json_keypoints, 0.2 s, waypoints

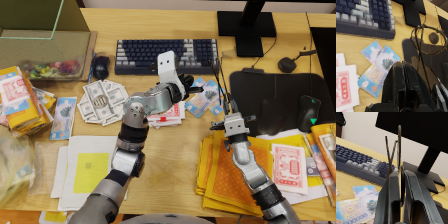R 363 -159 141, 98 19 9, 15 -93 34, 6. L 401 -51 170, 68 -49 -55, -15 -82 55, 0. Camera 80 0 701, 38 1 -92, 4 -100 0
{"right": {"points": [245.8, -182.0, 130.1, 361.1, -147.1, 136.7, 365.0, -171.0, 145.3]}, "left": {"points": [320.0, 8.0, 235.3, 399.9, -59.0, 175.1, 402.8, -42.6, 164.0]}}

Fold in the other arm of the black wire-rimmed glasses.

{"right": {"points": [248.0, -199.0, 135.1, 364.5, -168.8, 136.0, 367.6, -187.3, 142.9]}, "left": {"points": [320.1, 7.9, 235.4, 400.0, -59.2, 175.3, 402.9, -42.9, 164.2]}}
